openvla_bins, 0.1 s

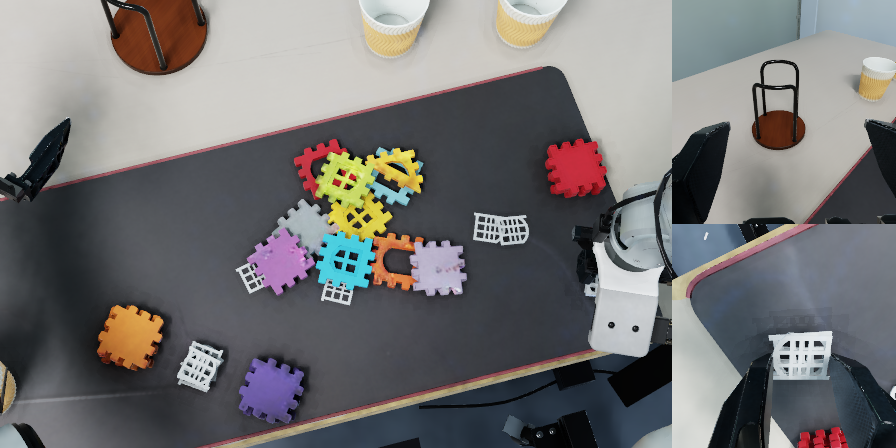R 256 51 930, 2 32 95, -99 -15 7, 30. L -266 -98 820, 46 -78 42, 88 44 -15, 82. Camera 929, 0 -32 -95

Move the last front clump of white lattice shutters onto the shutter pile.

128 129 129 127 128 128 82 128 128 128 128 128 128 255
